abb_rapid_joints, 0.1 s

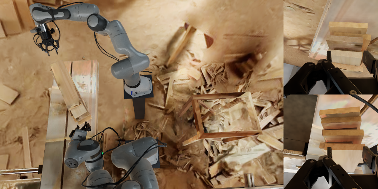R joints 110 -69 -113 -66 -20 83 -119, 588 -497 167, -12 70 -71, -96 -25 -8, 56. L joints -74 -44 72 -171 -9 165 73, 343 61 158, 10 -70 -71, 93 31 -18, 56. Camera -33 322 1355, -2 -35 -94, -100 7 0
T_ROB_R: MoveAbsJ [109.6,-69.4,-113.0,-65.6,-20.0,83.2,-118.7], vmax, fine, tool0;
T_ROB_R: g_MoveTo 55.9;
T_ROB_L: MoveAbsJ [-73.6,-43.7,72.3,-170.8,-9.0,164.9,73.4], vmax, fine, tool0;
T_ROB_L: g_MoveTo 56.0;

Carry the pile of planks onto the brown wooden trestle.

T_ROB_R: MoveAbsJ [112.6,-71.3,-113.7,-61.8,-21.4,81.7,-121.1], vmax, fine, tool0;
T_ROB_R: g_MoveTo 56.2;
T_ROB_L: MoveAbsJ [-76.7,-44.0,74.3,-171.2,-9.4,167.0,74.1], vmax, fine, tool0;
T_ROB_L: g_MoveTo 56.2;
